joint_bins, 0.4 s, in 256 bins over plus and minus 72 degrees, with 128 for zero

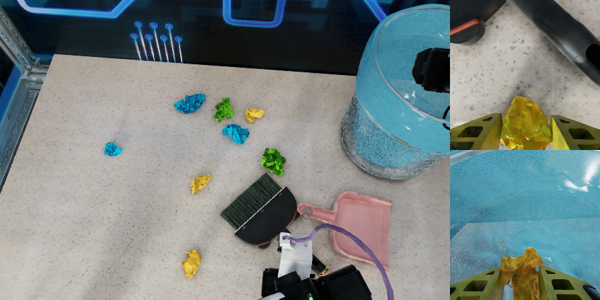R joints -3 135 143 -49 -2 0, 622 -328 248, 76 1 -65, -1 -100 -3, 23. L joints -63 132 104 -52 -16 -62, 257 -106 27, 33 -2 -94, -1 -100 2, 34. Camera 167 7 759, 44 3 -90, 9 -100 1

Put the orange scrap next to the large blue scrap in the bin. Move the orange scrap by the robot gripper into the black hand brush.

128 128 129 128 128 128 55 128 127 127 129 129 129 83
